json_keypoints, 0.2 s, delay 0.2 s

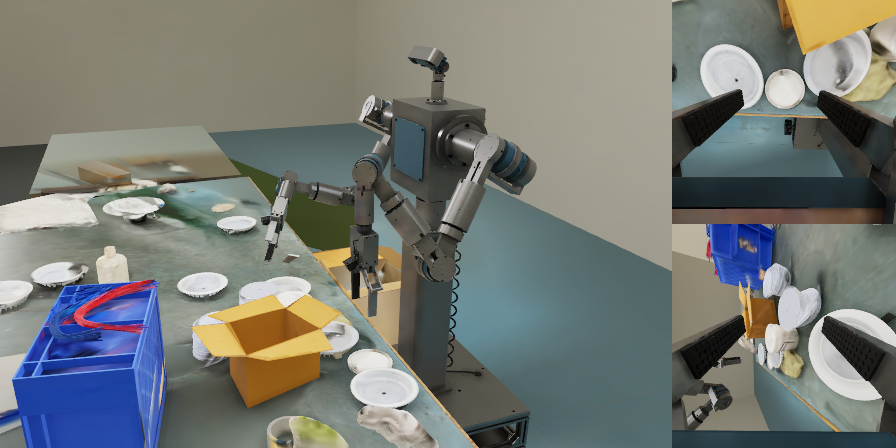R 541 -76 159, 45 78 -45, -5 -48 -88, 93. L 409 413 177, -1 0 -100, 3 -100 0, 92. Camera 942 1680 908, -32 -88 -34, -94 34 0
{"right": {"points": [487.6, -169.2, 213.0, 543.7, -49.0, 209.1, 538.4, -103.2, 109.6]}, "left": {"points": [409.8, 412.6, 297.2, 410.4, 356.7, 177.1, 406.8, 468.9, 177.4]}}

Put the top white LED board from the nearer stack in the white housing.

{"right": {"points": [491.3, -136.2, 170.7, 562.0, -23.9, 173.3, 537.9, -63.6, 69.8]}, "left": {"points": [409.7, 412.7, 297.2, 410.3, 356.7, 177.1, 406.8, 468.9, 177.3]}}
